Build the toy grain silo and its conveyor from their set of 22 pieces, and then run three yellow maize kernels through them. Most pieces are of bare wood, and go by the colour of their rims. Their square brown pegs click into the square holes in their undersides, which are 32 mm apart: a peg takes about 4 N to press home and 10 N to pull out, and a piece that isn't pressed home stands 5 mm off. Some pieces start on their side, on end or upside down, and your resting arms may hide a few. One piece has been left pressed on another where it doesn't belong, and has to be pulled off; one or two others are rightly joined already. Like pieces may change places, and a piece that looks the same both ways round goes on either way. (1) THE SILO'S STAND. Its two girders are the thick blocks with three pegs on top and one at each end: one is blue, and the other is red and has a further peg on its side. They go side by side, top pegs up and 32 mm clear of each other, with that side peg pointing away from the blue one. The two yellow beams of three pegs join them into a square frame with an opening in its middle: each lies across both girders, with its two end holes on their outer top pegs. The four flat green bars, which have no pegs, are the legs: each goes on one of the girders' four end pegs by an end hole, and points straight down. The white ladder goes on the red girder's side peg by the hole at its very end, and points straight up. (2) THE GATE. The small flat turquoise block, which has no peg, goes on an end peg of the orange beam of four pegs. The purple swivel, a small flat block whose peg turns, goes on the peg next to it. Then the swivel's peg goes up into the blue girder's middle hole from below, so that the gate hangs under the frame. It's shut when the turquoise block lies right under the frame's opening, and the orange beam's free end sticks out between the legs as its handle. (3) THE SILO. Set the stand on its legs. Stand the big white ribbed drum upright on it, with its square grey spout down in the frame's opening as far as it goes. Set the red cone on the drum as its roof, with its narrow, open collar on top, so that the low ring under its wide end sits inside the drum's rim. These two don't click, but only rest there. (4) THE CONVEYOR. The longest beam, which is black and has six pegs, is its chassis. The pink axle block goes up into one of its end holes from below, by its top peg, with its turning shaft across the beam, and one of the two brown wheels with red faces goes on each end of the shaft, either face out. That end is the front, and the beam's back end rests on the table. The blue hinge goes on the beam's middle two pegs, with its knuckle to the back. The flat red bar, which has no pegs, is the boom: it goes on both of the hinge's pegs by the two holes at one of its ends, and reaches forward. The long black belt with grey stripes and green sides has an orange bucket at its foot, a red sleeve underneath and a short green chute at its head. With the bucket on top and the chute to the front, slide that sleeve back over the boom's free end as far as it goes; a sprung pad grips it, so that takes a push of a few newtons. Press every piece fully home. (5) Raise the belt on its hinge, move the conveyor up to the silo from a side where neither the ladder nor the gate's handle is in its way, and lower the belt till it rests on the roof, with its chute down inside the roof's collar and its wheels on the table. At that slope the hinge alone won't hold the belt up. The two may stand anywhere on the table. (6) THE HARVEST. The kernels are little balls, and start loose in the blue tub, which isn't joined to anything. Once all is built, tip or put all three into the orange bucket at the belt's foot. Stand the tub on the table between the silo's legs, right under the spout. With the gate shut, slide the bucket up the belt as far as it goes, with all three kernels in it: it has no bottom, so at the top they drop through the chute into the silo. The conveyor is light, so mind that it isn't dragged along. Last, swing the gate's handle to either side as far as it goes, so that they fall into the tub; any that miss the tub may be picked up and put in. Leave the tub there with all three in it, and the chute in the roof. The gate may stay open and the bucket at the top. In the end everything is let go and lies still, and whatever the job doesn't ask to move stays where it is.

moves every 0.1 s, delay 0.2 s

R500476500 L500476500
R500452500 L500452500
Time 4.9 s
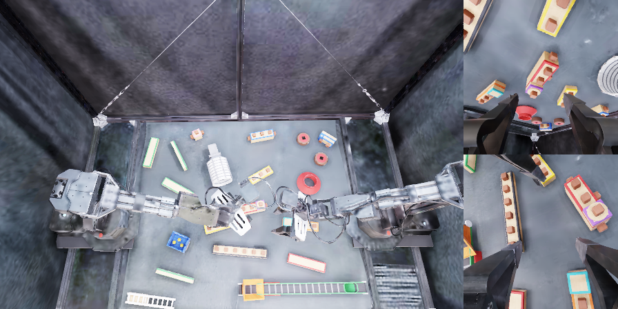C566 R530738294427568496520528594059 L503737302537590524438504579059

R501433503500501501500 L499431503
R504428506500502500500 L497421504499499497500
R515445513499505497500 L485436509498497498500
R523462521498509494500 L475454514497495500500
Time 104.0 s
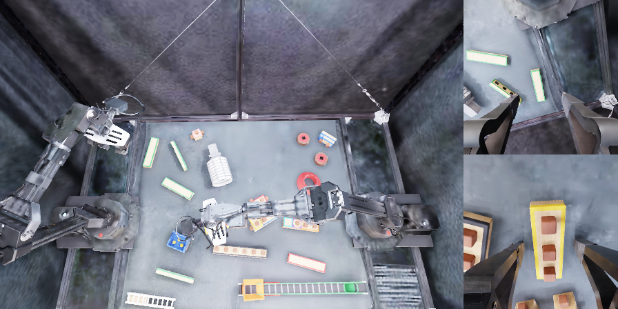C566 R484763296498600499473501596054 L404706344500600499406501534056

R501500501500500499470
R500500501500500500470
R500500502500500500470
hold
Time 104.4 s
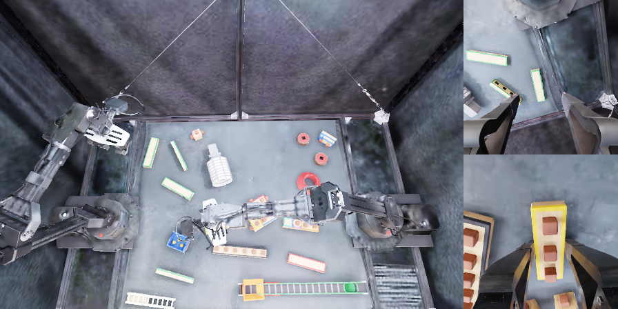C566 R484763296499600499473501596030 L404706344500600499406501534056

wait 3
R503480501500502500490
R505460502500504500490
R512441505500512501490
R516429507500518503490
R522440511500522503490
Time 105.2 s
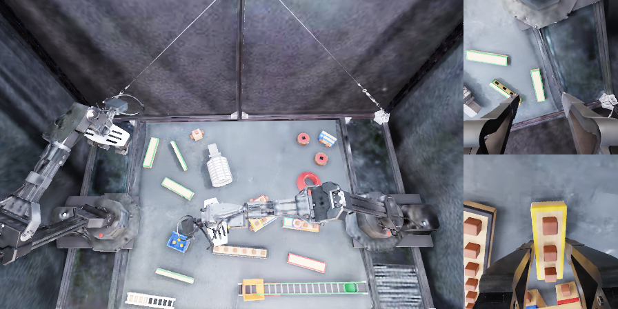C566 R486758296502600499476501597030 L404706344500600499406501534056

R527458514500523502490
R528474515501523501490
R528482513501523501490
R527488512501523502490
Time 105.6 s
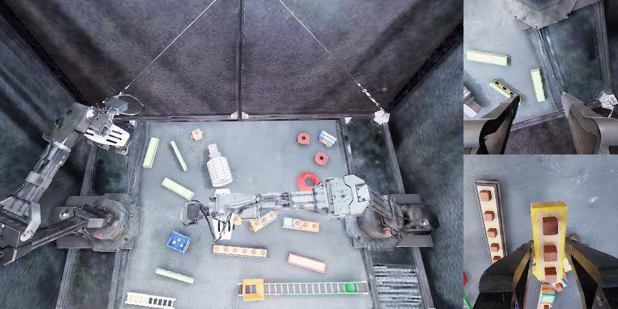C566 R494741298500600499502501600030 L404706344500600499406501534056

R527491512500522502490
R528494513500523501490
R529496513500523501490
R528496513501523501490
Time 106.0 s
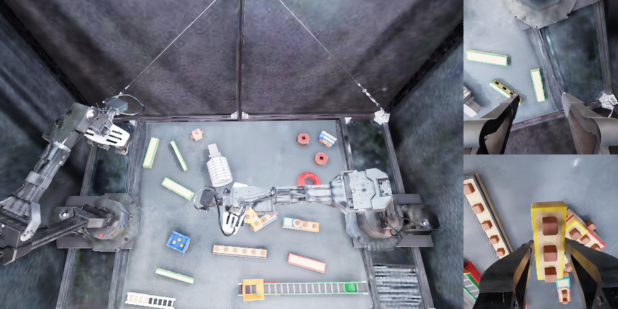C566 R503738301500600499530501595030 L404706344500600499406501534056

R528497512501522501490
R529499512501523501490
R528501513501523501490
R529505513501523501490
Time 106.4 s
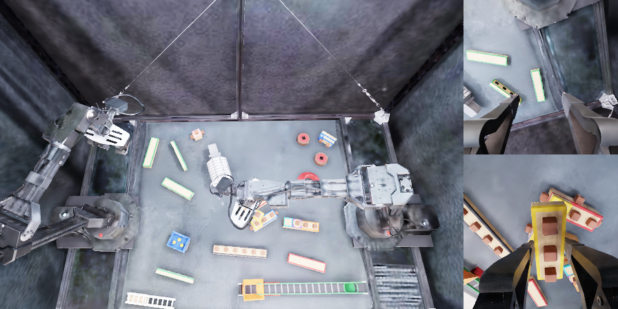C566 R513738304499600500555501583030 L404706344500600499406501534056

R529508513501523500490
R526512511500520500490
R522514510500517500490
R518514508501514500490
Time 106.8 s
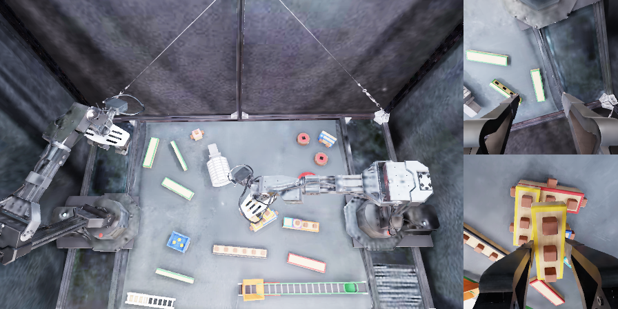C566 R522740307499600500576501565030 L404706344500600499406501534056

R514511507501510500490
R509511504501505500490
R505511504
R504512504
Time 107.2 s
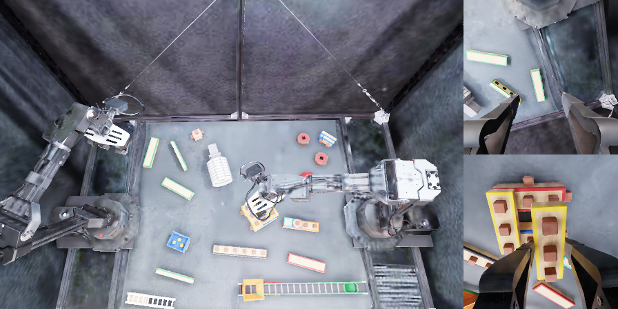C566 R527744308499600500585501552030 L404706344500600499406501534056

R503511504
R504513504
R504514504
R504515504
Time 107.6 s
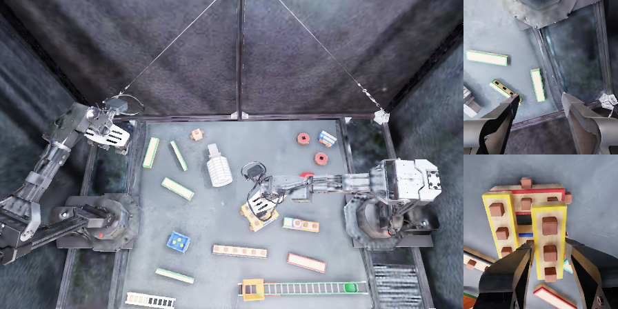C566 R527746308497600500586502552030 L404706344500600499406501534056

R504511504
R504509504
R505508504
R505507504500502498490
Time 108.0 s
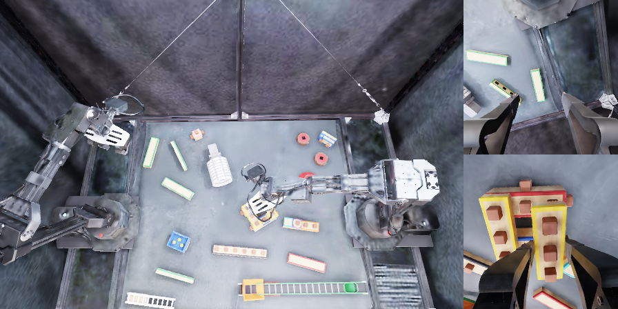C566 R527748308497600501586503552030 L404706344500600499406501534056

R504506503
R504506503
R503505503
R502504502
R501502501
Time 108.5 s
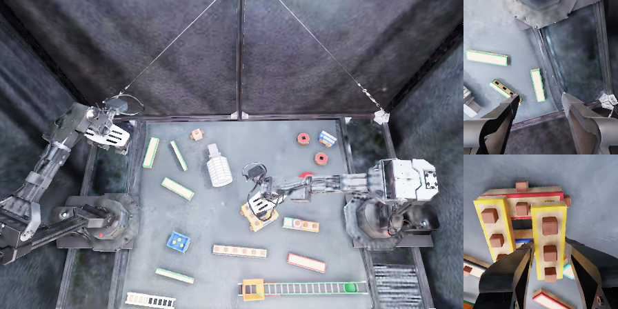C566 R528749309498600501586502551030 L404706344500600499406501534056

hold
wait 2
R500503500501500499490
R499505501
R499504500
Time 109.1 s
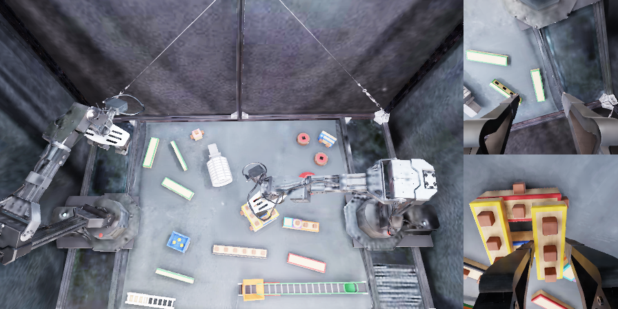C566 R529749309498600501586501550030 L404706344500600499406501534056

R499501499
hold
R499500499
R499500499
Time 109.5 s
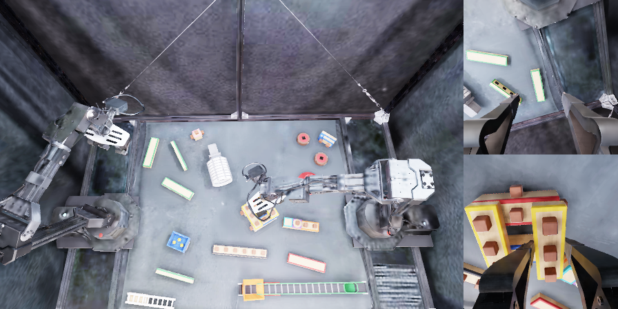C566 R529751310500600502587500550030 L404706344500600499406501534056

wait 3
R499499499
hold
R499500499
R499501498501499500490
hold
hold
R499501498
R499502499
R500503500
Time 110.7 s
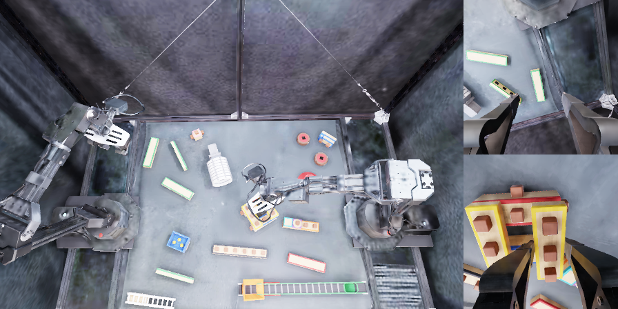C566 R529751310500600502586499550030 L404706344500600499406501534056

R500503499
R501503499
R501502500
R501502499
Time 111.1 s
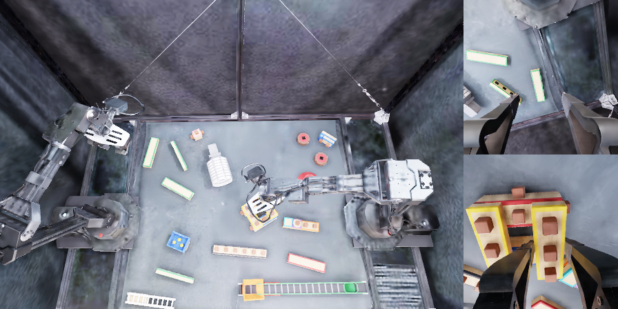C566 R528752310499600502586499551030 L404706344500600499406501534056

R501502499
R501502500
R502502500
R502502500
R502502500
R501502499
R502502499
R503502498
R503501498
R504501498
R505501498
R505500498
R505501497
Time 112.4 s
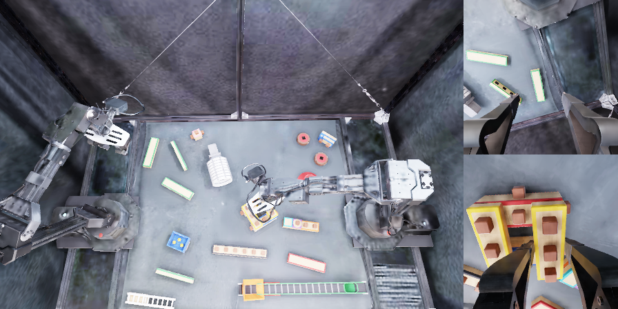C566 R528752310498600503586500550030 L404706344500600499406501534056

R503500498
R502499499
R501498500
R501497500
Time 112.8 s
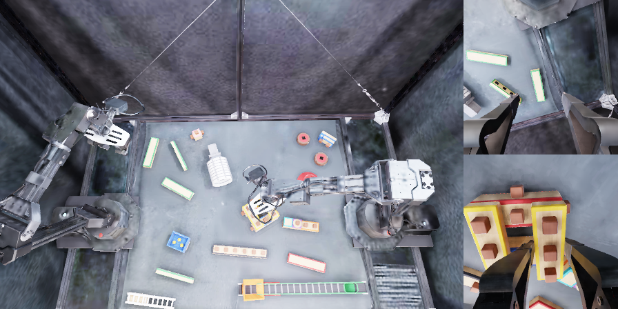C566 R529753309500600503586499551030 L404706344500600499406501534056

R500498500
R500498500
R500498500
hold
R500498500
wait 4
R501503500
R502506500502500502490
R503508500
R502509500
R502510500
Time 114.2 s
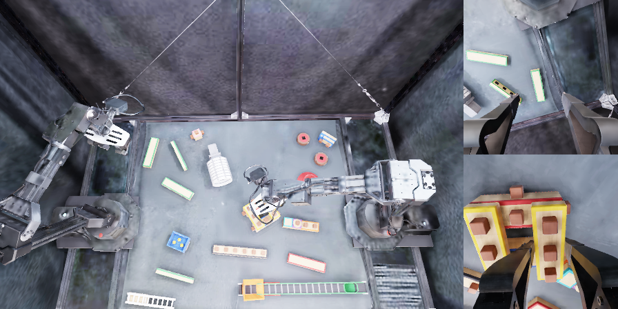C566 R530753309498600503586500551030 L404706344500600499406501534056

R503512500
R504514500
R504515500
R505516500
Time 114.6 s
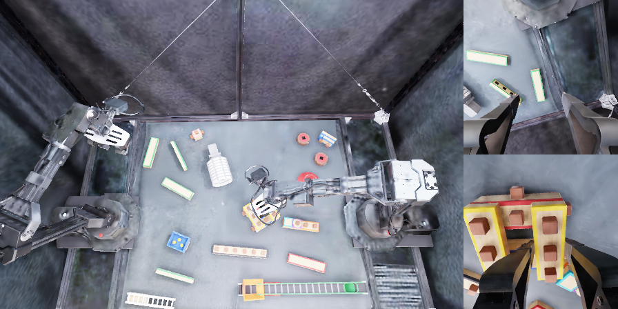C566 R530754309496600504586501551030 L404706344500600499406501534056

R505517499
R506519499499501497490
R500500500500500500490
R500500500
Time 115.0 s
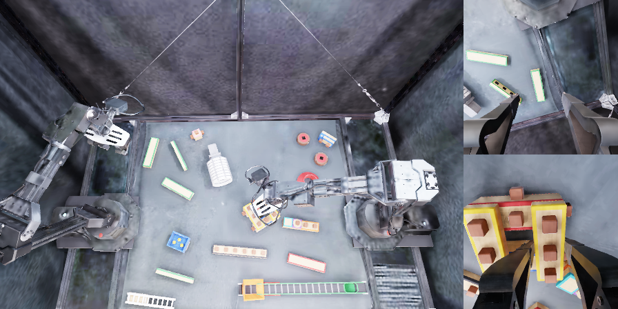C566 R530755309495600505586502551031 L404706344500600499406501534056

R501502500
R501503500
R500503500500500499526
R498503501500500499526
R495500501500500500522
R493498501500501502505
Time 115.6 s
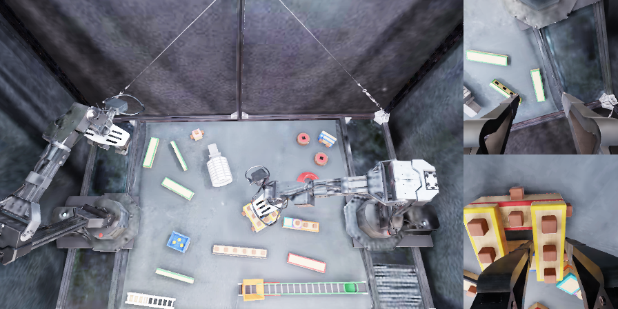C566 R530755309495600505586502551042 L404706344500600499406501534056

R493480501
R495464500
R496462498500492501500
R495471496500484501500
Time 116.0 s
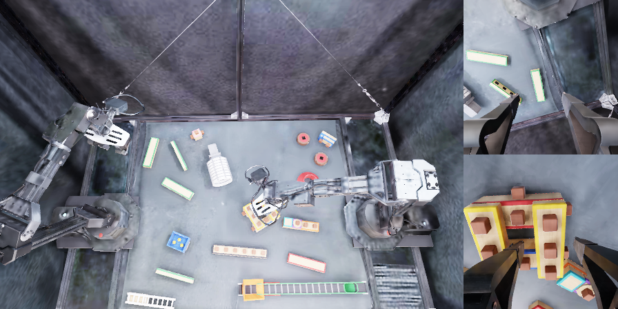C566 R530752309495600504586502551055 L404706344500600499406501534056

R497487494500478499500
R498496493500477499500
R497498493500477499500
R495498494500478500500
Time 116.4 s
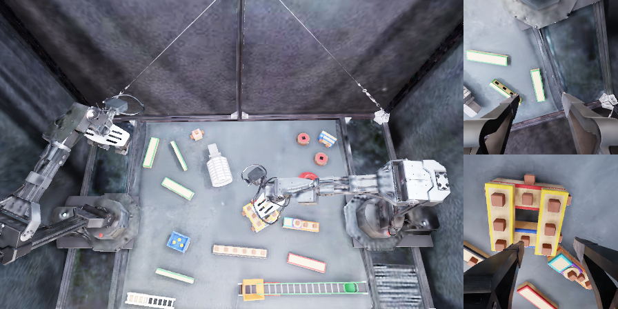C566 R530744308496600503574501567055 L404706344500600499406501534056

R494498494500478500500
R493498494500477500500
R493498494500477500500
R493499495500478500500
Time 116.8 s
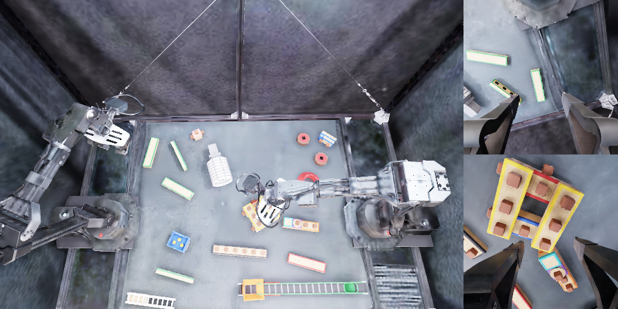C566 R530744306496600502552500585055 L404706344500600499406501534056

R493499494500478499500
R493500494499478499500
R493500494499477499500
R494500494500477499500
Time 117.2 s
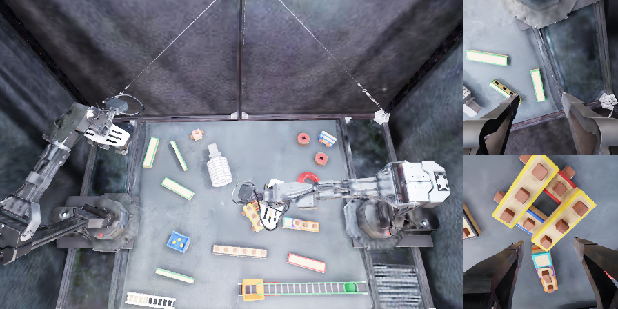C566 R530743305496600502529500596055 L404706344500600499406501534056

R494500493500477500500
R494500493500477499500
R494500494500478499500
R494500494499478499500
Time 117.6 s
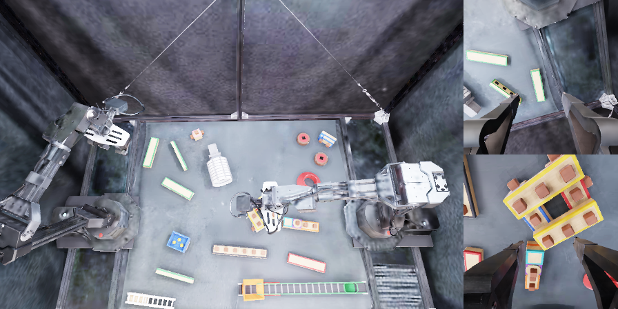C566 R529742303497600500497500600055 L404706344500600499406501534056

R493500493499478500500
R493500494500478500500
R494503494500482500500
R495506496500487499500
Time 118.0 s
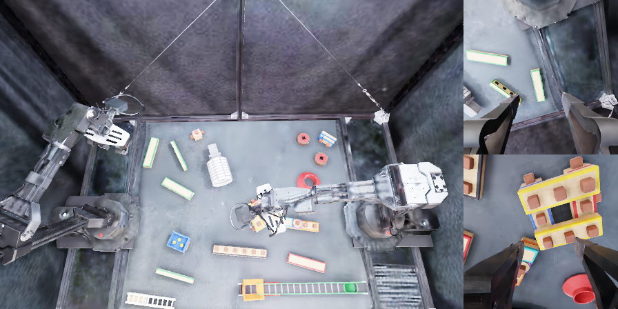C566 R528742302498600500469500595055 L404706344500600499406501534056

R495509497500490499500
R495510497500491500500
R494507498499494501500
R496505499
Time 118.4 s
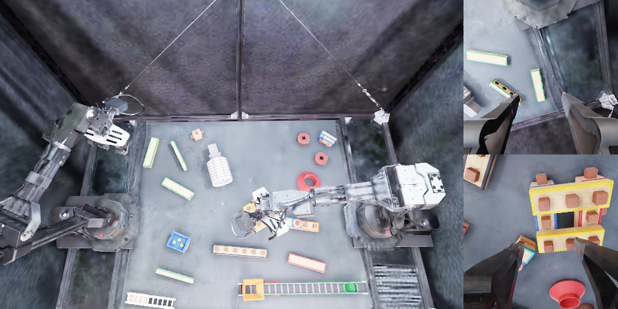C566 R527744300499600500453500588055 L404706344500600499406501534056

R498504499
R499504500
R499504500
R499503500
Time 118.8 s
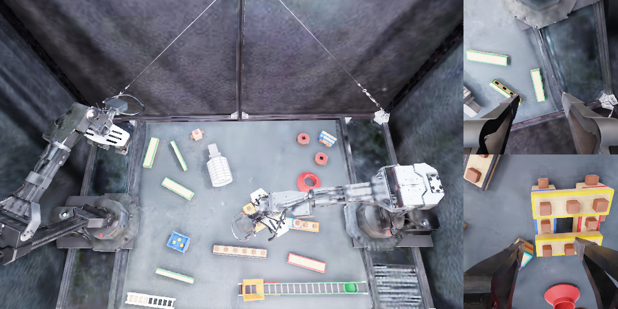C566 R526744300499600499450500586055 L404706344500600499406501534056

hold
hold
hold
hold
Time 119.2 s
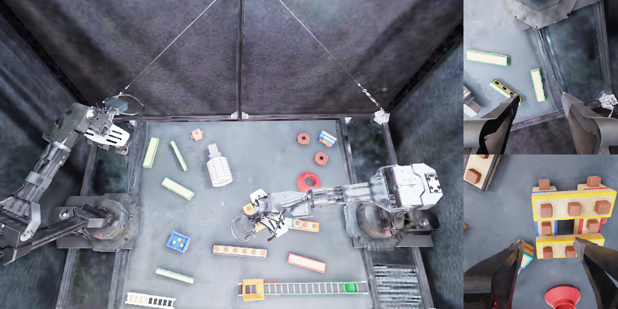C566 R526745300499600499450500586055 L404706344500600499406501534056

R502512501
R504522501500500499500
R506527501
R506524501
R505519501
R504516501
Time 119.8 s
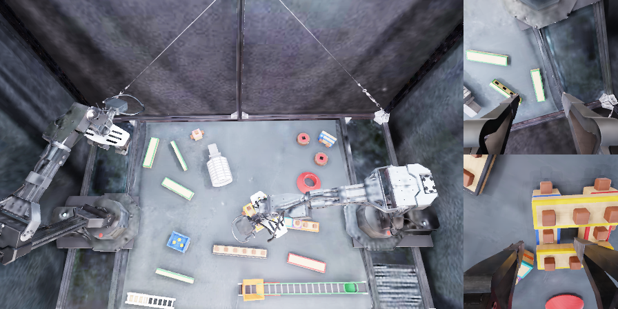C566 R527752300499600499449501586055 L404706344500600499406501534056

R503514501
R502511501
R503510501
R503508501
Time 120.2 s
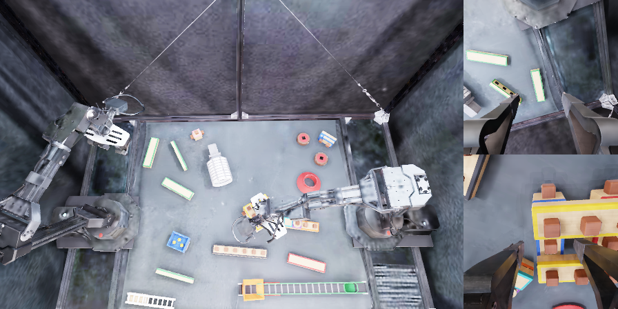C566 R527757300499600499449501586055 L404706344500600499406501534056

R500503502
R497498502500500500500
R497497502
R497497502
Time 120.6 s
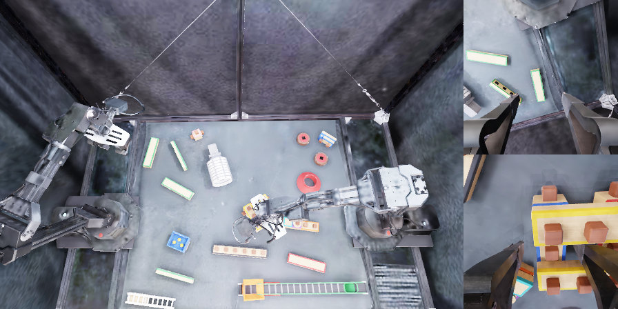C566 R527759300500600499449501586055 L404706344500600499406501534056

R498498502
R498498502
R498498501
R498498502
R498498501
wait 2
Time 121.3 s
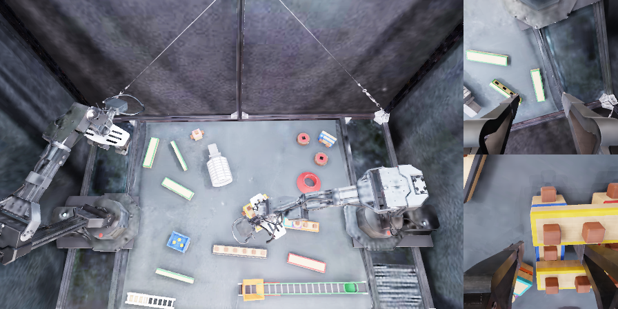C566 R527758300499600499449501586055 L404706344500600499406501534056

hold
R499500501500500501460
R500500500500500501460
R501500500500500500460
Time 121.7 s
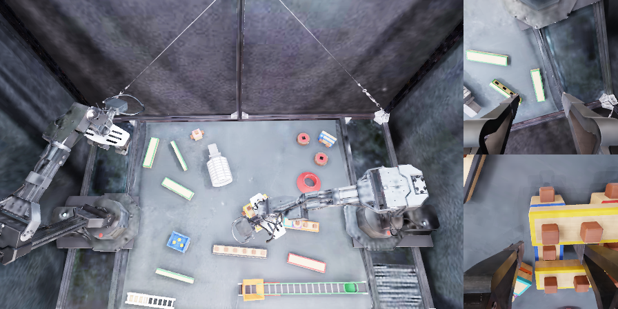C566 R526758300499600499449501586048 L404706344500600499406501534056

R501500500500500500470
R501500500500500500470
R501500500500500500470
hold
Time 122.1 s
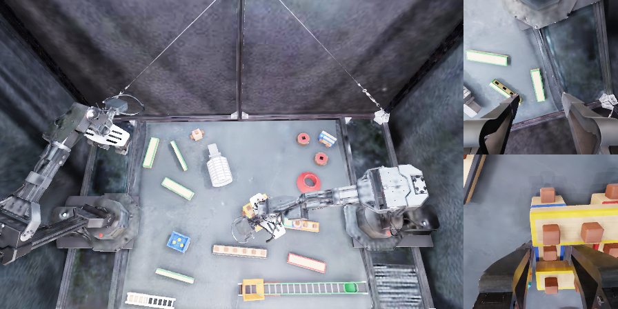C566 R526758300499600499449501586031 L404706344500600499406501534056

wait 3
R505483500500497500490
R508468499500494500490
R514468498500487500490
R518476497500482501490
R522485496500479500490
R523487495500478500490
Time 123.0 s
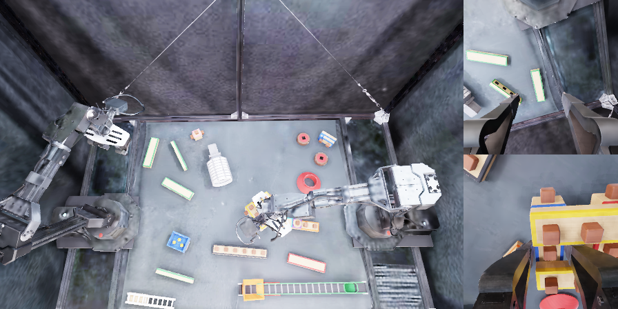C566 R530750300499600499440501580031 L404706344500600499406501534056

R524489494500478500490
R524489493500478500490
R524489493500478500490
R524490493500478500490
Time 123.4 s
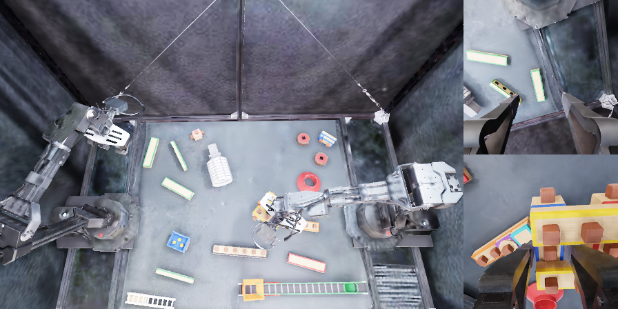C566 R537746300499600498421500562031 L404706344500600499406501534056

R523490493500478500490
R524491493500478499490
R523493493500479499490
R521495494499481499490
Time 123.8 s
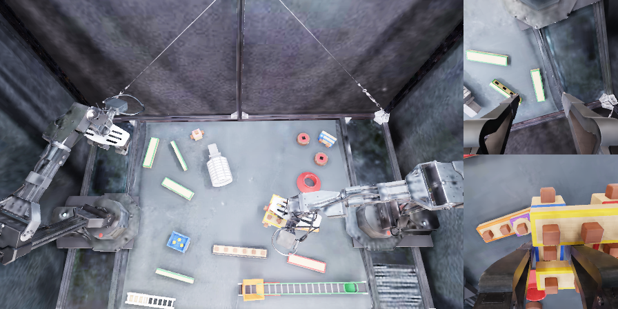C566 R545742299499600498408499538031 L404706344500600499406501534056

R516497495499485499490
R510504495499491499490
R505510496500496498490
R502511496
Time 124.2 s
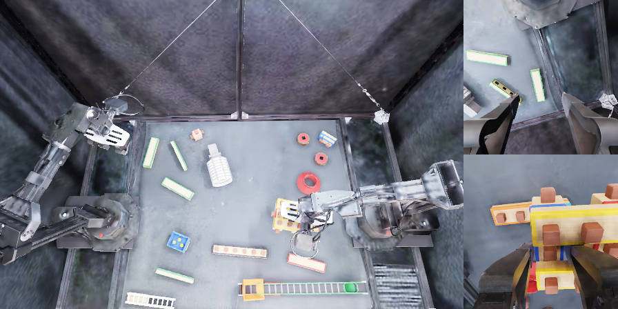C566 R551739298499600498402499519031 L404706344500600499406501534056

R501512496
R502513497
R502513497500498498490
R502512497
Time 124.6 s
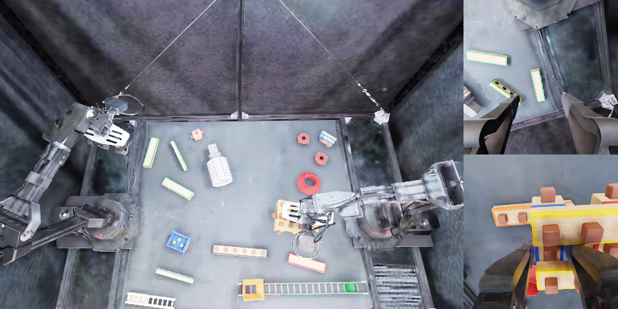C566 R552741298499600498401499517031 L404706344500600499406501534056

R502509497
R502507496
R501505497
R501505497
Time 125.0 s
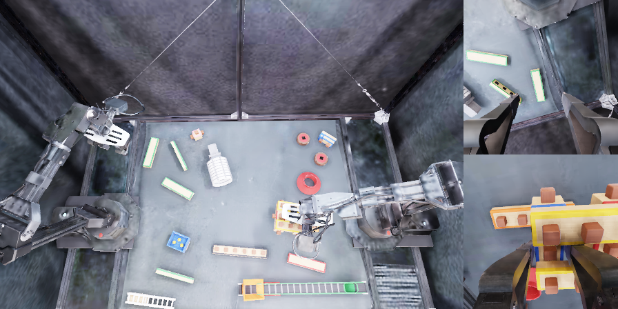C566 R552744298498600498401499516031 L404706344500600499406501534056

R502505497
R502505497
R501504497
R500502499
hold
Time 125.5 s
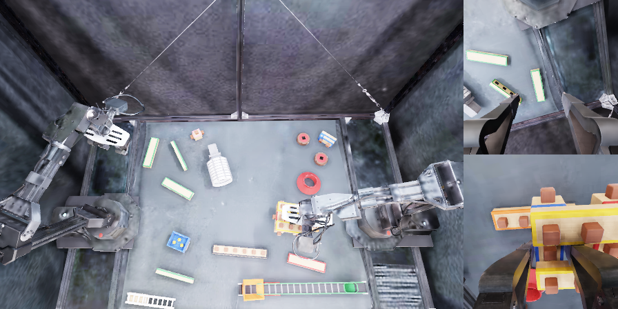C566 R552745298500600498401500515031 L404706344500600499406501534056

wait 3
R499502500
R499503499
R500503499
hold
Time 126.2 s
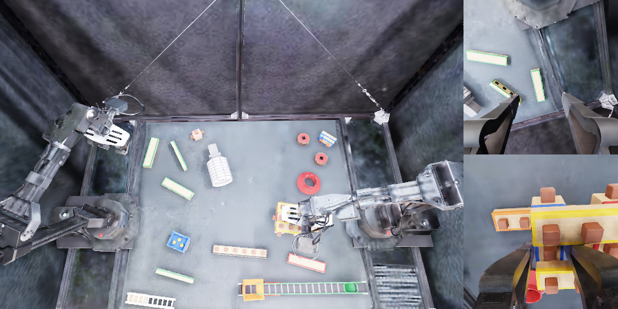C566 R552746297500600498401501515031 L404706344500600499406501534056

hold
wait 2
R502501500
hold
hold
